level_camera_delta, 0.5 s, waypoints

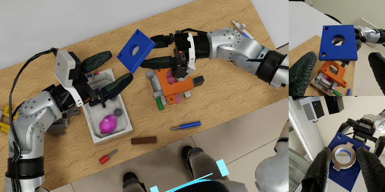R -3 696 277, -99 2 -13, 12 -25 -96, 35. L -56 677 242, 81 11 57, 56 -43 -71, 73. Camera 951, 0 97 26, 100 0 0

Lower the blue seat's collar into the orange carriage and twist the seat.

R499507489510491500465 L500498500501500500501
